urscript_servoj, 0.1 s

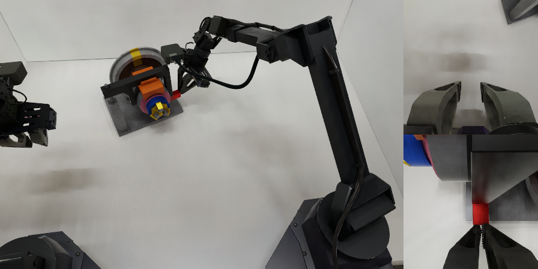R joints 17 50 -24 32 68 -103, 479 -27 78, -16 49 -86, 95 30 -1, 0. L joints 2 -21 46 0 56 2, 258 298 206, 16 1 -99, -2 -100 -1, 27. Camera -119 -3 715, 56 -8 -83, -15 -99 -1
servoj([0.2989, 0.8739, -0.4239, 0.5555, 1.1850, -1.7944]) # right
rq_move(255) # right
servoj([0.0394, -0.3639, 0.7947, -0.0051, 0.9698, 0.0403]) # left
rq_move(152) # left

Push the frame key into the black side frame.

servoj([0.3016, 0.8769, -0.4268, 0.5546, 1.1890, -1.7932]) # right
rq_move(150) # left
